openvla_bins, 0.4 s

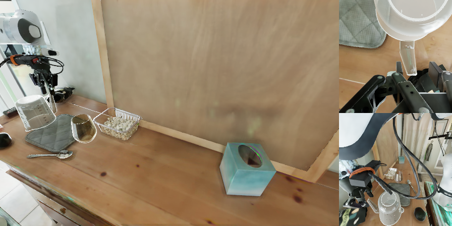R -607 -104 825, -1 92 39, -98 -9 18, 44. Camera 524, 5 -82 -57

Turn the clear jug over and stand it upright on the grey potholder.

128 141 134 128 128 129 12
